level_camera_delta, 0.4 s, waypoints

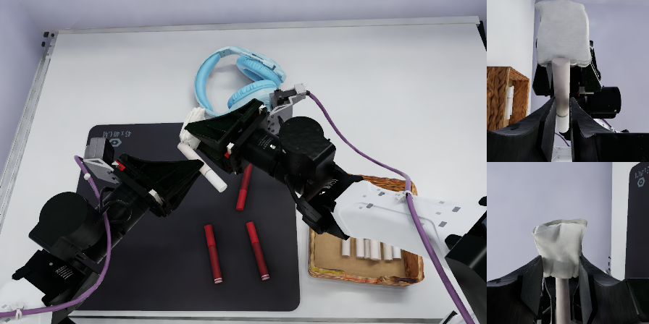R -96 520 313, -79 7 61, 4 100 -5, 37. L -100 519 254, 61 3 79, 1 -100 3, 14. Camera 737, -4 89 45, 100 4 0

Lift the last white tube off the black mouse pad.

R534500459500498500463 L500500500501500500486
